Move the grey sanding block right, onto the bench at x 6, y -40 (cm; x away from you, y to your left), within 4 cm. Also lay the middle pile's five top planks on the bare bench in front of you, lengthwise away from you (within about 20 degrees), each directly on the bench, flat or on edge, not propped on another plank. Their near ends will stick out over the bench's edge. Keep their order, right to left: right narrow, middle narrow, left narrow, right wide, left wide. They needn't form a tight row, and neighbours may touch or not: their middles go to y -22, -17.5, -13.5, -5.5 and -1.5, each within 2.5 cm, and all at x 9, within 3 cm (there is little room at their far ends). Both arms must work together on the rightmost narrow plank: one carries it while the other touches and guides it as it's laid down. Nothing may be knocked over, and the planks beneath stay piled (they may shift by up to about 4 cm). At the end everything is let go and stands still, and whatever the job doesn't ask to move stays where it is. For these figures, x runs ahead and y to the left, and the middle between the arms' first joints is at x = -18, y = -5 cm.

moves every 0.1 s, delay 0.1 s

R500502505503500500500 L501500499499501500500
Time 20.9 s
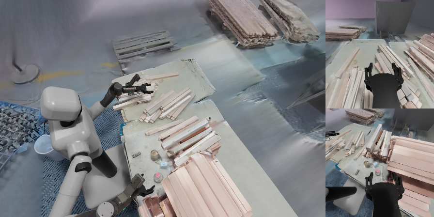C556 R484730295556559558573498432072e383734245 L481765478592528529531499405073e358788430

R500504509505499501500 L502500498498502500500
R500508520512499502500e494508504 L504501498496503501500
R500511529519499503500e491514506 L505502498494505502500
R498515540526499506500 L506501497492507502500e506495517
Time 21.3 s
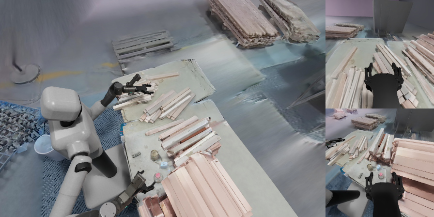C556 R485732301554552566574508433072e382738246 L482766476592530524526495404073e360788431

R498514549531499508500 L507501496490508502500
R496513557534498510500 L507500495489510502500
R494512560536498511500e488525517 L508498494488511502500
R490513558531497510500e487515513 L507498495489511502500
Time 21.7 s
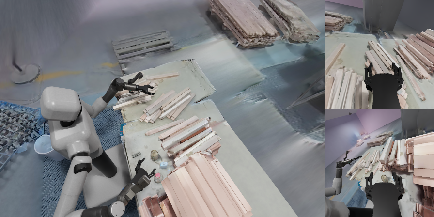C556 R484736322549522584572545446072e380752253 L485766472593535505513480403073e363785438

R487518553524496509500 L508499495491511502500
R484514552518492504500 L508501497494510503500e504485529
R480513551513489500500 L509502496496510504500e504483530
R477513552508485498500 L509504496499509505500
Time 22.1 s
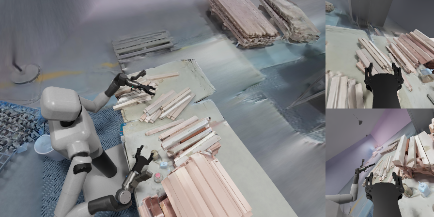C556 R480742343542498591570564470072e379758257 L488766469591538485498468405073e366780447

R475514554506482498500 L510504495500509506500
R477515553501479498500 L511503494503509506500
R477515553498477499500 L512503494505509506500
R481514548493477497500 L511503494507508507500
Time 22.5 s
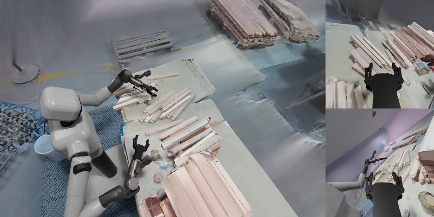C556 R470748365515492598577563493072e394760255 L492768466585545473487468406073e370773457

R484515543490478496500 L510503495509508507500e510473524
R487514535486479493500 L510503495510507507500e510471524
R488513529483479489500 L509504497512507508500
R488511522483479484500 L509505497513507508500
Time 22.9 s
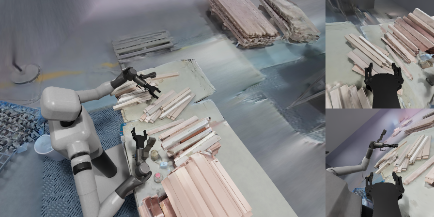C556 R463754381483509598581558508072e422757257 L496770463577557471479479405073e374763465

R488511518483480481500 L509504498514506508500
R489512513482480479500 L508505498516506508500
R488511510481479478500 L508505498517507508500
R490512506480480478500 L507505499520507508500
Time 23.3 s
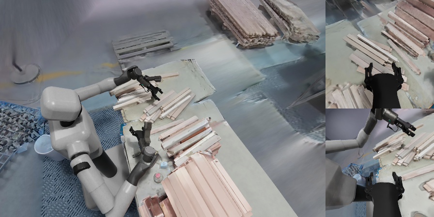C556 R457761387463542583590538521072e443751266 L499773462567571477472496404073e380752470

R491512504480480479500 L507505499522508508500
R494513500479482480500 L506504496523509509500
R496513498479484480500e535454531 L506504497525510509500
R497513496480484478500e530449530 L505503497527511509500
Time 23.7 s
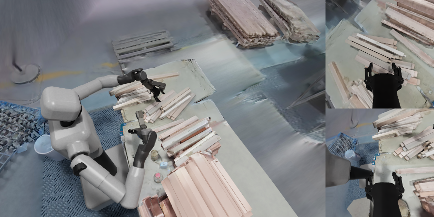C556 R454767388461575553591520537072e460740280 L501776461555583495459522411073e388740471

R498514493480483477500 L503504498528512509500
R496515491481481476500 L502504499529514509500
R496516490483479474500 L502504500529515510500e519464491
R498517488486475473500 L503504498529518510500e518466488
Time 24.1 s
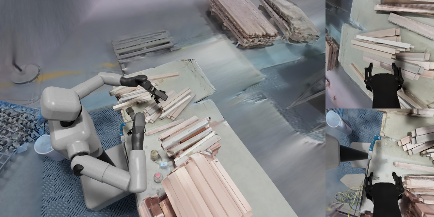C556 R453773385481596522583504556072e469721293 L502778461546587520440547435073e396728469

R500518487487471473500 L503502499529520510500
R500518485489469477500 L502504497526522511500
R500517484491468480500 L504504494525524512500
R500516484494470487500e495474504 L504504492524526513500
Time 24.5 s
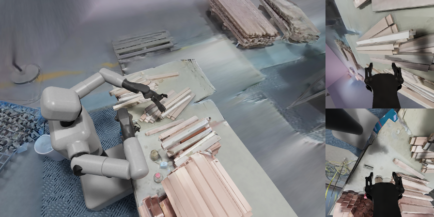C556 R453781380512599504551490585072e471706303 L503780460543581540419554477073e402717464

R498515484495471493500e494477496 L504504490522527515500
R500514483497476499473 L504503488519527516468
R498514484498479504473 L505502487518527515468
R499513484498481509482 L505502486514526515480e510480482
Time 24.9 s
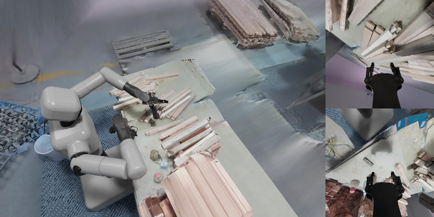C556 R453787374518598506512492599056e469699300 L505783454543578546410534526053e407710458

R498513482497482512500e493496476 L504502483511524516500e510481481
R502513481496482514500e493494480 L507498481508523514500
R506511479495481514500 L506501478504521514500
R509510479495482512500 L505502478500517512500
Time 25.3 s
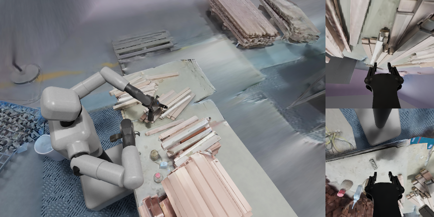C556 R451792367498600503483496598045e467700292 L506785446541581541421509561041e410704451

R509509479494482511500 L505502478498513510500
R509507481494484508500e499491505 L504501480497510507500
R509505484496487506500e499486508 L503502482497508505500
R508502489497491503500 L502502488498506503500
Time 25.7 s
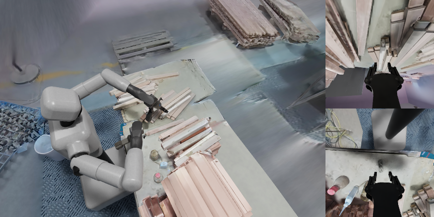C556 R454795358483598493458499591045e467700290 L507786438536588532433500574041e413704447

R505502493498495502500 L501501491498504502500
R502501497 L500500495
R501501499e499493505 L501500497
Re499493505 L501500498
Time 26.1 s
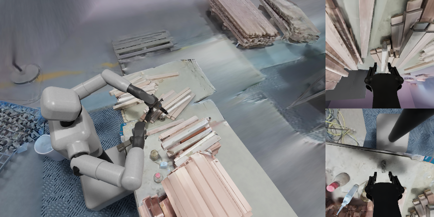C556 R455796356481598490452499588045e467698291 L507786436535589529437500577041e413705446

L501501498
L500501498
L500501498
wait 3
R499506501500502500500
R497513501500503500500
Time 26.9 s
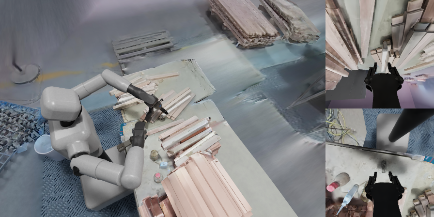C556 R455796356481598490452500588045e467697292 L507786435535589529437500578041e413705446

R494524500499504501500
R492530501499505501500
R495528500499504501500
R497524499
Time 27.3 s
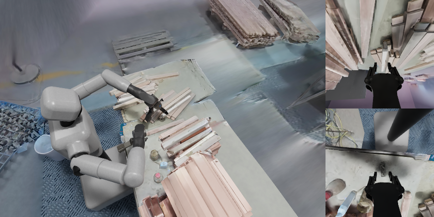C556 R454805357480598491457500591045e468701295 L507786435535589529437500578041e413705446

R499516499
R499510499
R500505500
R500502499
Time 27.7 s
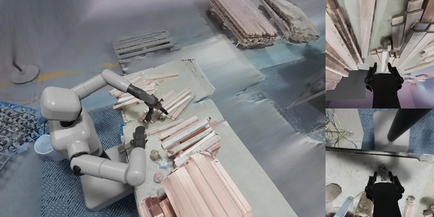C556 R453811357479597491458500591045e469704297 L507786435535589529437500578041e413705446

hold
hold
R500502499500500500460 L497505501
R500503499500500500460 L494511502
